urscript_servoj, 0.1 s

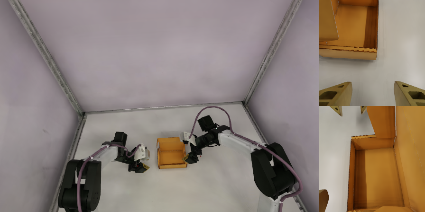R joints 18 111 76 -34 -46 -58, 360 -60 105, 1 76 -64, 100 -7 -6, 90. L joints -8 109 65 -38 49 75, 324 128 67, -3 -77 -64, -100 -1 6, 41. Camera -41 63 884, 68 -2 -73, -7 -100 -3
servoj([0.3194, 1.9390, 1.3341, -0.5886, -0.8103, -1.0087]) # right
rq_move(8) # right
servoj([-0.1473, 1.8990, 1.1300, -0.6589, 0.8606, 1.3134]) # left
rq_move(143) # left

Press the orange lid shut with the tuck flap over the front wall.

servoj([0.3318, 1.8603, 1.2465, -0.5103, -0.7955, -0.9719]) # right
servoj([-0.1509, 1.7887, 1.0038, -0.4680, 0.8570, 1.1575]) # left
rq_move(145) # left
